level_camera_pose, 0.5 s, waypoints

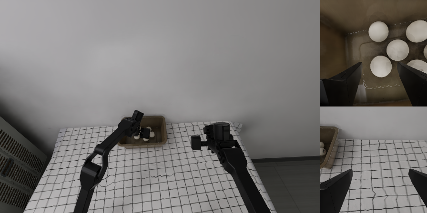R 218 644 417, -6 66 75, 100 1 7, 85. L -173 819 567, -5 89 45, 99 11 -11, 52. Camera 882, -1 71 70, 100 2 0
R554661354494566575600501507085 L457705392495589545599511489052

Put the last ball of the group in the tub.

R554661354494566575600501507086 L444686376496583555599508494054
